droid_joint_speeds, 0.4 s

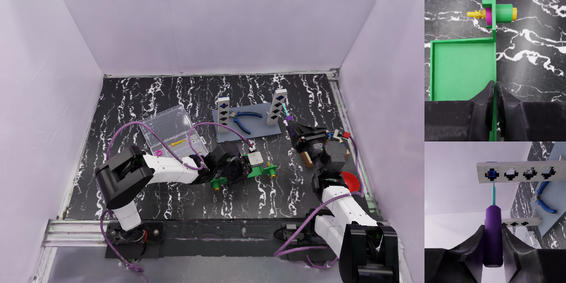R joints -3 53 12 38 -16 89, 316 -239 200, 97 23 -7, -6 -3 -100, 22. L joints -59 99 50 10 14 10, 191 -86 59, 18 -78 -60, -97 -24 1, 3. Camera -186 13 939, 51 2 -86, 1 -100 -2

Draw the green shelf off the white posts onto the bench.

[0.00, 0.01, 0.00, 0.02, 0.00, 0.01, 1.00, 0.00, 0.00, 0.01, -0.01, 0.01, 0.00, 1.00]
